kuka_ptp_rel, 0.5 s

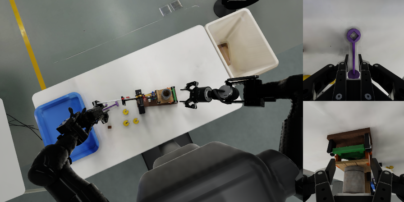R joints 51 -40 -21 87 63 -1 -1, 301 -153 91, 27 54 -80, -91 42 -3, 62. L joints -68 22 41 -59 121 3 -19, 383 284 28, 24 -22 -95, 97 9 22, 25. Camera 235 51 926, 11 -4 -99, -33 -94 0

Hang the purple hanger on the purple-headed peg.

R: GRIP(62.6)
L: PTP_REL {A1 0.93, A2 -0.92, A3 -0.09, A4 1.91, A5 -0.10, A6 0.54, A7 -0.44}
L: GRIP(23.7)
